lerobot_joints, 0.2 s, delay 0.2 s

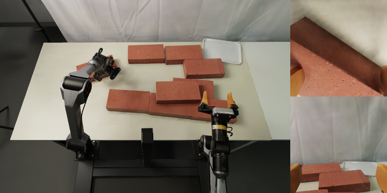R joints -7 0 -1 -2 3 4, 180 -316 257, 99 -11 9, -11 -99 -3, 100. L joints -13 121 -81 16 38 101, 463 247 49, 35 14 -93, -80 56 -22, 100. Camera -177 -5 952, 46 1 -89, -1 -100 -1
{"right_j1.pos": -7.5, "right_j2.pos": 0.0, "right_j3.pos": -1.2, "right_j4.pos": -1.8, "right_j5.pos": 3.0, "right_j6.pos": 4.0, "right_grip.pos": 100, "left_j1.pos": -12.9, "left_j2.pos": 120.9, "left_j3.pos": -81.2, "left_j4.pos": 15.8, "left_j5.pos": 38.5, "left_j6.pos": 100.6, "left_grip.pos": 100}

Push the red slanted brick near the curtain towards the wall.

{"right_j1.pos": -7.5, "right_j2.pos": 0.0, "right_j3.pos": -1.2, "right_j4.pos": -1.8, "right_j5.pos": 3.0, "right_j6.pos": 4.0, "right_grip.pos": 100, "left_j1.pos": -20.6, "left_j2.pos": 118.9, "left_j3.pos": -72.4, "left_j4.pos": 15.4, "left_j5.pos": 36.9, "left_j6.pos": 101.2, "left_grip.pos": 100}
